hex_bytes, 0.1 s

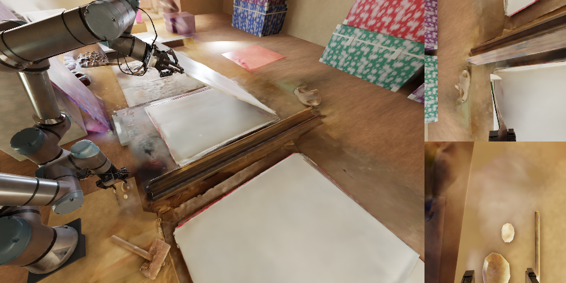R -488 768 355, 0 100 0, -78 0 -62, 50. L -151 330 730, 73 58 37, -52 82 -26, 10. Camera 845, 1 76 65, 100 -1 0

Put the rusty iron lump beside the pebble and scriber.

800800800800800800700800800800800800800FFE
